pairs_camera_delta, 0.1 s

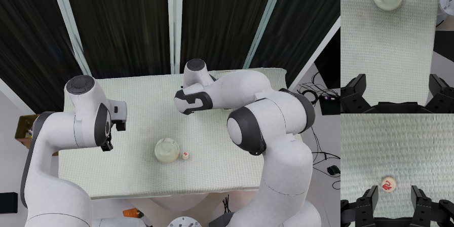R 103 -38 1267, 2 45 89, -5 89 -45, 45. L -215 79 920, 2 46 89, 8 88 -46, 85. Camera 1164, -2 -45 -89

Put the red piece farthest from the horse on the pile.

R: position x=+0 y=-6 z=+4 rotation rx=+0.0 ry=-0.1 rz=-0.2 grip=-1
